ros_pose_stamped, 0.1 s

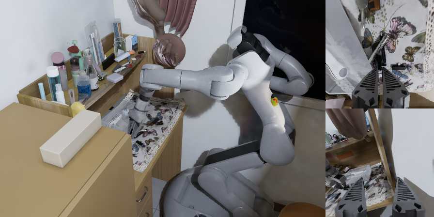R 327 -264 174, 91 0 -41, -12 -96 -27, 118. L 525 107 19, 24 31 -92, -91 40 -11, 13. Camera -124 1236 1090, 31 -77 -56, -93 -37 0
right_pose: {position: {x: 0.3267, y: -0.2645, z: 0.1745}, orientation: {x: -0.829, y: 0.125, z: -0.538, w: 0.081}}
right_gripper: {position: 0.1184}
left_pose: {position: {x: 0.5249, y: 0.1068, z: 0.0191}, orientation: {x: -0.546, y: 0.814, z: 0.062, w: 0.189}}
left_gripper: {position: 0.0131}

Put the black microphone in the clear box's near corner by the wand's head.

left_pose: {position: {x: 0.5246, y: 0.1068, z: 0.0233}, orientation: {x: -0.545, y: 0.814, z: 0.063, w: 0.189}}
left_gripper: {position: 0.0087}
